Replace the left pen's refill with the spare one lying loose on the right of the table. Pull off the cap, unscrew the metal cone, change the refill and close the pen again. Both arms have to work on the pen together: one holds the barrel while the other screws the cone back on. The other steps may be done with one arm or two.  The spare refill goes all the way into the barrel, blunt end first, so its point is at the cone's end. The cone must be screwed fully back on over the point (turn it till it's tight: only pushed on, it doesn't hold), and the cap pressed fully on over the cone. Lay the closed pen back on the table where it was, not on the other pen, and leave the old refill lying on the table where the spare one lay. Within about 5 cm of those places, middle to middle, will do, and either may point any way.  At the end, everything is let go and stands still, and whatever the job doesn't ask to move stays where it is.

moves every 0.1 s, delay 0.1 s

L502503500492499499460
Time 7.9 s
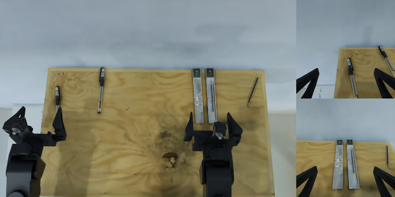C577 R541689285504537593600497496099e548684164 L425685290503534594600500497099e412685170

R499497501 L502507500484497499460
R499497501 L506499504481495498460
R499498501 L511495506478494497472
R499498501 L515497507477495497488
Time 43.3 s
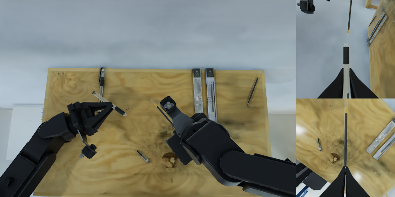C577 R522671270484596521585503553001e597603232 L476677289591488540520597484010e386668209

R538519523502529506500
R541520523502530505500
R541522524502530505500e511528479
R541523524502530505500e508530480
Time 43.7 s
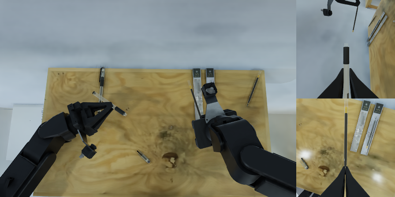C577 R537677279486594533598509515001e602610224 L476677289591488540520597484010e386668209

R543530524502531506500
R546531526503530506500
R549536525502530505500
R549540524501529504500
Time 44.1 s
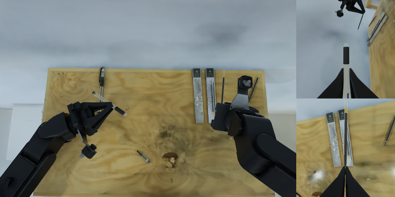C577 R554687288493590542595519476001e604621217 L476677289591488540520597484010e386668209

R533538517499519503500
R514534509499510502500
R500521503499504502500
R496512499498502502500
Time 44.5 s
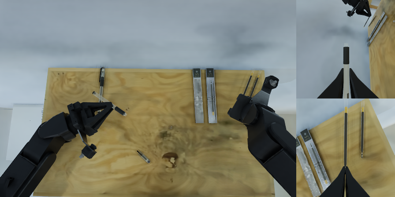C577 R565698292500590544589520458001e603627214 L476677289591488540520597484010e386668209

R496505501
R496505501
R496506500
R495505500
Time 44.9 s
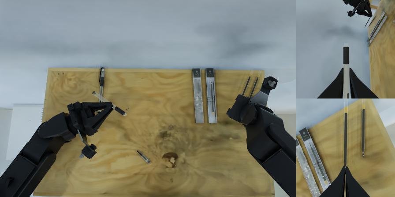C577 R565698293500590544588521458001e603628214 L476677289591488540520597484010e386668209

R496505499
R498503499
hold
hold
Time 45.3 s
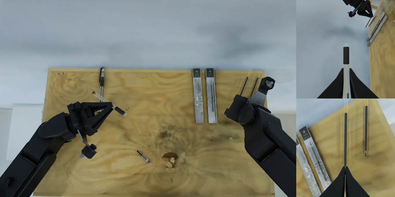C577 R564699292499590543588521458001e602629215 L476677289591488540520597484010e386668209

hold
R501506500500499499500
R502510500499499498500
R503512499498499497500
R503509500499499497500
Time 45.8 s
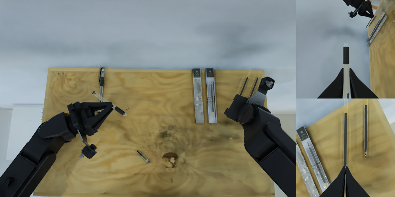C577 R565701293500591542588520457001e602629215 L476677289591488540520597484010e386668209

R501508500
R501507501
R501509499499499498500
R502509499
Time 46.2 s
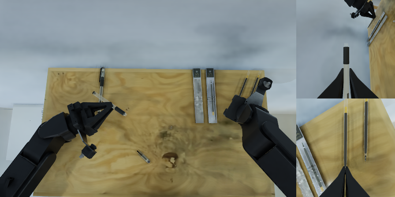C577 R565704293501591541589519457001e601630216 L476677289591488540520597484010e386668209

R501505499
R501502499
R501502499
R501502499
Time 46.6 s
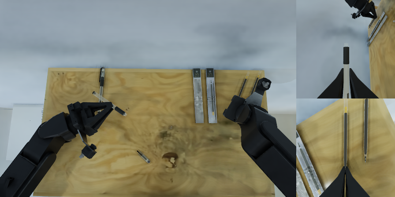C577 R565705293501591541589518457001e600631216 L476677289591488540520597484010e386668209

hold
hold
hold
hold
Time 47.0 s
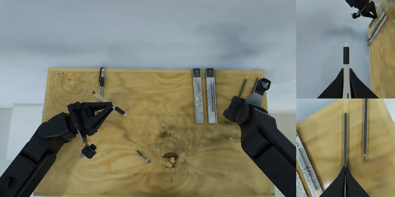C577 R565705293501591541589517458001e600631216 L476677289591488540520597484010e386668209

hold
R500500500500499500522
R500500500500499500522
R501499500500500500515
R505500499
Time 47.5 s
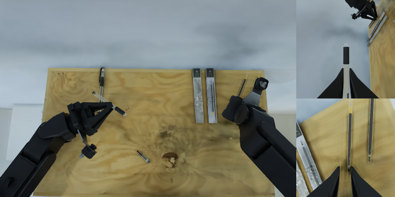C577 R563705293500591542590519460020e600631217 L476677289591488540520597484010e386668209

R506501498
R505501499
R505493500501501498500
R505485501503501497500
R507485505509500493500
R511487508514500490500
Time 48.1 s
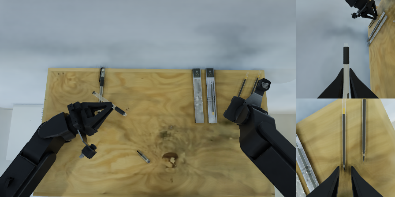C577 R568703294508589546589514457020e600631216 L476677289591488540520597484010e386668209

R508494506514500491500
R507498504514499490500
R507497506514500490500
R505495508514500491500
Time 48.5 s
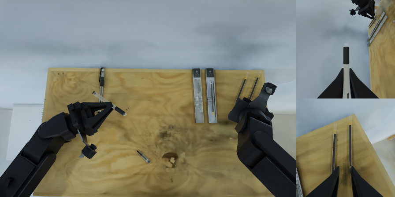C577 R575702296525575561590505457020e600634213 L476677289591488540520597484010e386668209

R505496508514500491500
R502498508514500492500
R497504506509499496500
R497509503503499499500
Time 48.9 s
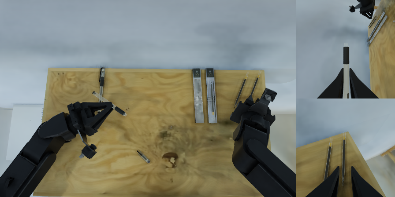C577 R578702297534560573591499458020e599638211 L476677289591488540520597484010e386668209

R498507504502500500500
R496505504503500500500e495511497
R494503504
R493506502
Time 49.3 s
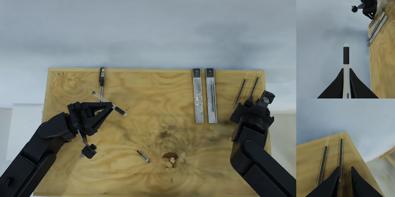C577 R579704298537556574590498457020e598641211 L476677289591488540520597484010e386668209

R493506502
R493509501
R493508500
R494504501
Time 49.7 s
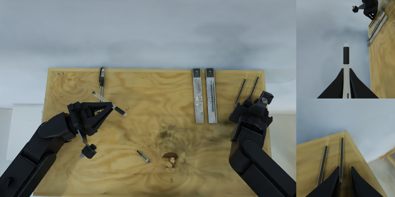C577 R579705299536556575590498457020e597642211 L476677289591488540520597484010e386668209

R494504501
R494504501
R494504501
R494504501
R494504501
R494504501
R494504501
R494504501
R494504501
R494504501
R494504501
R493493502
R493482502
R490486505
R487495507502496502500
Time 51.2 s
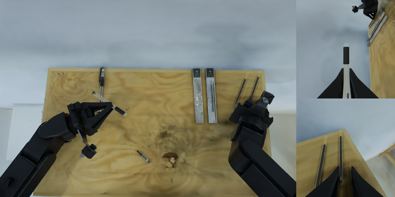C577 R578704297537558572590498456021e597642211 L476677289591488540520597484010e386668209

R490499508502497501500
R493499508
R494500508
R494502507
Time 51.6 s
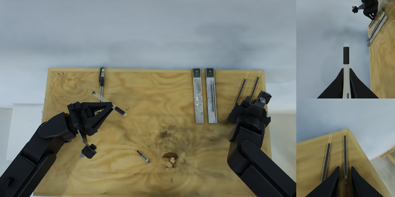C577 R577705298536557574591498458021e597642211 L476677289591488540520597484010e386668209

R494505505
R494506504
R495505505
R495504504
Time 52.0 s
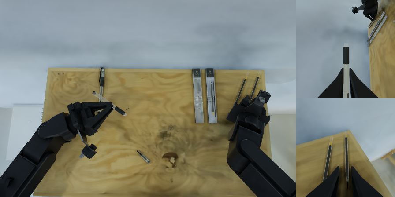C577 R577705299536556575591498458021e596642211 L476677289591488540520597484010e386668209

R495503504
R495503504
R495503504
R495503503
R495503503
R495503504
R495503504
R495503504
R495503503
R495503503
R495503504
R495503504500500502479
R495503504500500502479
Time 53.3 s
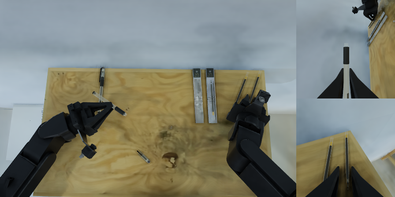C577 R576705300534556576591500459008e596643212 L476677289591488540520597484010e386668209

R499503502499501501492
R501503501
R501503501
R501503501
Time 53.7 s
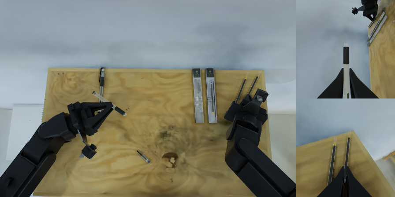C577 R575705300534556576591500459004e596642212 L476677289591488540520597484010e386668209

R501490501
R501476501
R484462494500491501497
R471450487500482500497
R457452478499473500497
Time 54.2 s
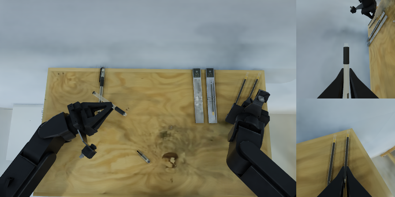C577 R573698295530561574594496465004e600637211 L476677289591488540520597484010e386668209

R444462470498466501497
R440471462496465500497
R443472460495466500497e515474490
R442469463496466501497e512476492
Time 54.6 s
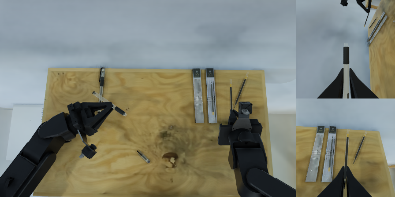C577 R551688283495567574599494512004e607624209 L476677289591488540520597484010e386668209

R445470462495467501497
R447469462495467500497
R448468463497467500497
R447469461497467500497
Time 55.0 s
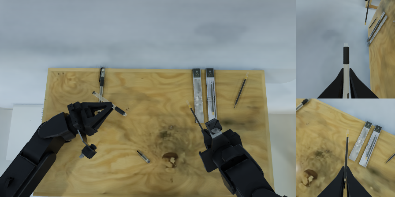C577 R530680268464574557583497556004e610617209 L476677289591488540520597484010e386668209

R448470461496467500497
R452472484499477501497e490503518
R458475506501488502497e483512525
R460478515502493504497
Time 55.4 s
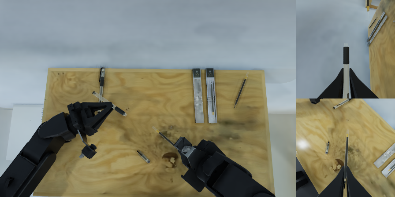C577 R513672260450577539562500579004e608615214 L476677289591488540520597484010e386668209

R473486515501497502497
R487487515
R490489510
R494491505
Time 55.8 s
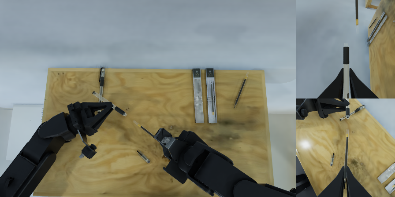C577 R507670263449578538560500580004e603618220 L476677289591488540520597484010e386668209

R494492504
R494491503
R495491503
R495491502
R495491502
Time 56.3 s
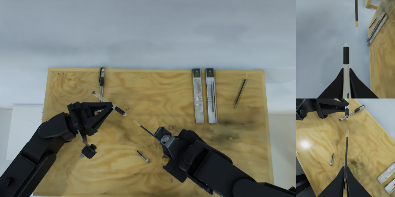C577 R507670264449577538560500580004e603618220 L476677289591488540520597484010e386668209

R495494501
R496496500
R498498499
R499498499
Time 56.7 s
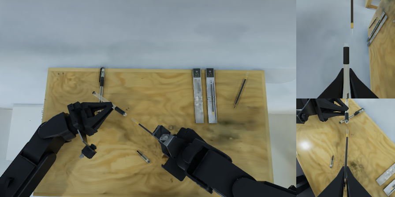C577 R506669265448577538560500580004e603617221 L476677289591488540520597484010e386668209

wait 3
R503500498499498500497
R506500495499496500497
R505499501
R503499506
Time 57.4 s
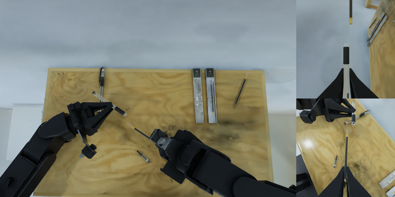C577 R505668262445576535555501584004e603617221 L476677289591488540520597484010e386668209

R501499507
R501500506
R501501503
R500501502
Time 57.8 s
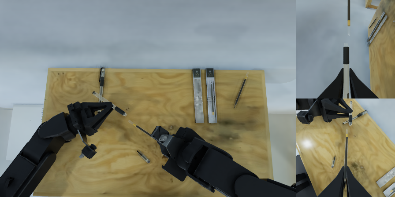C577 R505667264446576536556501583004e603616221 L476677289591488540520597484010e386668209

hold
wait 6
R498500503
R497500505499501500497
R497499505
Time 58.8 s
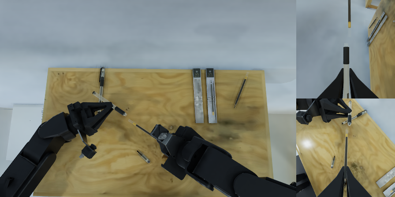C577 R505668265447577535557502582004e602617222 L476677289591488540520597484010e386668209

R497499505
R497500506
R498500504
hold
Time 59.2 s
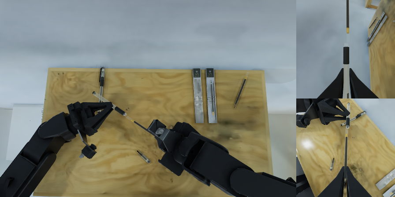C577 R503667267447577535557502582004e601617223 L476677289591488540520597484010e386668209

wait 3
R500500501
R499500503
R497500504
R495500504
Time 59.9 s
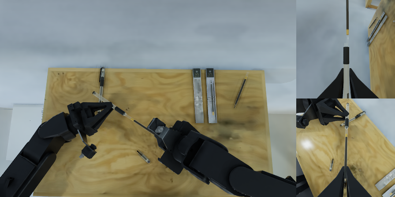C577 R504667268447577536557501582004e601617224 L476677289591488540520597484010e386668209

R496500502
R498500501
hold
hold
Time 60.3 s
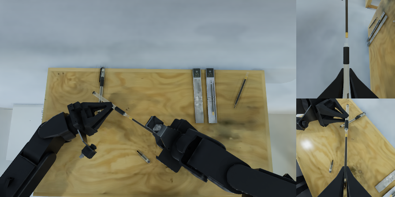C577 R503667269447577536557502582003e600617225 L476677289591488540520597484010e386668209

R498500500
R497500501
R497500501
R497501501
R498501501
hold
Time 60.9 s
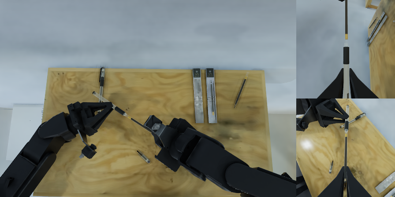C577 R502668269447577535557502582003e599618226 L476677289591488540520597484010e386668209

hold
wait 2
R493502504
R488504508
R479506513
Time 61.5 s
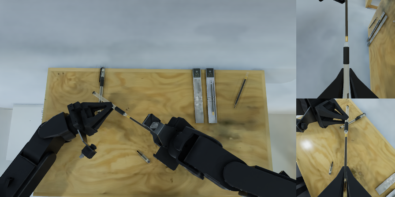C577 R500668271447577535557502582003e597619228 L476677289591488540520597484010e386668209

R477508515
R484505511
R486506509
R487506509
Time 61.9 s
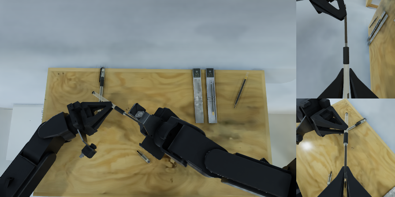C577 R493670276447577535558502582003e591622234 L475677289590488541520597484010e386668209

R484506510
R489505507
R492504505
R493504505
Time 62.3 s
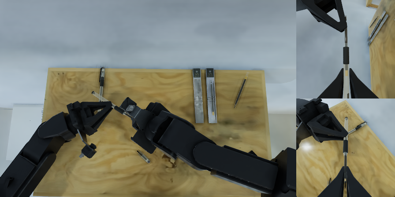C577 R489671279447577535558502582003e587623237 L475677289590487541521597485010e386668209

R493504505
R494504505
R494504504
R495503505
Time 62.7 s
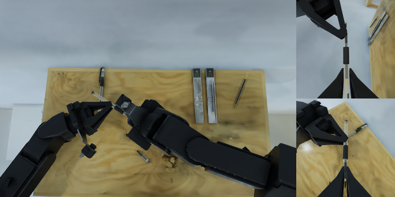C577 R486672281447577535557502582003e584624239 L475677289590487541521597485010e386668209

R495503504
R498502503e497505500
R500502501e499505499
R500502500
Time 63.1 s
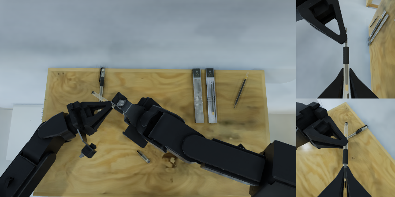C577 R485673282447577535557502582003e583625240 L475677289590487541521597485010e386668209

hold
hold
hold
hold
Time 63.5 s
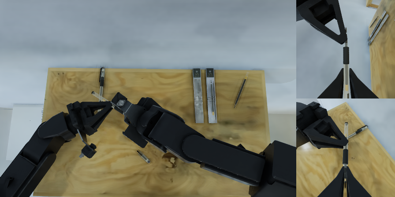C577 R485673282447577535557501582003e583625240 L475677289590487541521597485010e386668209

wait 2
R501501500499500500537
R501501500499500500537
R501501500500500500528
R500501498500500500508
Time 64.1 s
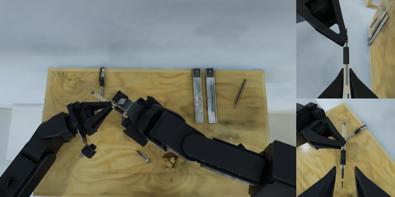C577 R485673283447577536558501582039e583625239 L475677289590487541521597485010e386668209

R500501497
R499501497
R500501498
R501489497499500499500
R503478497
R521473486494500491500
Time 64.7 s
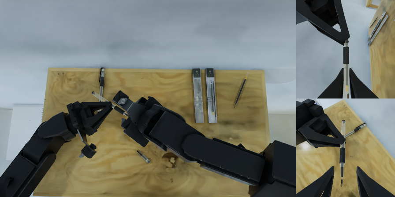C577 R485673281449579533558503581039e584623239 L475677289590487541521597485010e386668209

R541473478490502482500
R549498485489503479500
R547526493487502478500
R540550501486503479500
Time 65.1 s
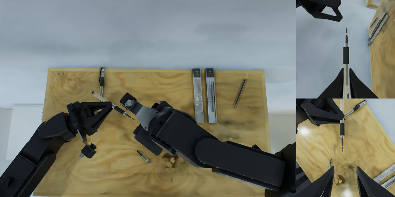C577 R501671273473595517559502580039e586616240 L475677289590487541521597485010e386668209

R537557513488505480500
R532556515490505483500
R523555511491503486500
R515545505494502491500
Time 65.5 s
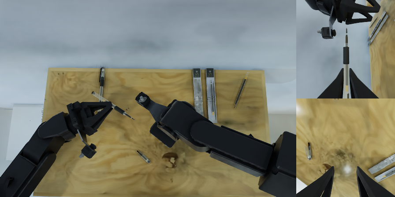C577 R513692276496600502563501578039e583618242 L475677289590487541521597485010e386668209

R508535505498502496500
R503518503
R502507501
hold
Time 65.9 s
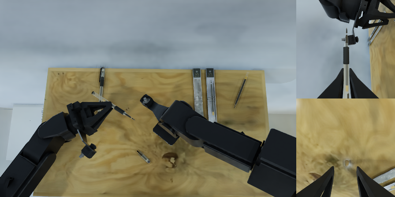C577 R515701276499600500564501577039e579622243 L475677289590487541521597485010e386668209

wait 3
R500503502
R500506503
R501507502
R502508500
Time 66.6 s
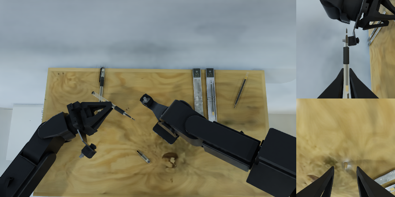C577 R515702278499600501564500577039e579623243 L475677289590487541521597485010e386668209

R501510499
R501508499e496498503
R500505499e497497503
hold
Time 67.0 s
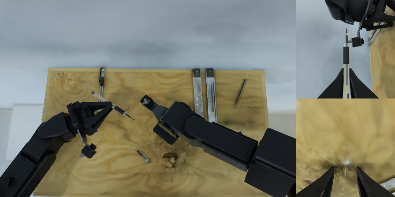C577 R515706276499600500564501577039e578623243 L475677289590487541521597485010e386668209

R501498502
R501498502
R501498502
R501498502
R500498502
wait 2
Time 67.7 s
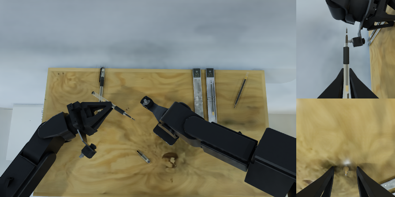C577 R515706277500600500564500577039e578623244 L475677289590487541521597485010e386668209

hold
hold
R500500500500500500461
R500500500500500500461
R500500500500500500476
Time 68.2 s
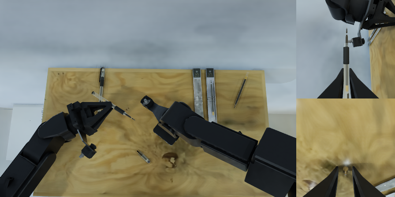C577 R515706277500600500564500577007e578623244 L475677289590487541521597485010e386668209

R500500500500500500493
R500500500500500500493
R500500500500500500493
R502489504
R505478508
R503469508510495505493
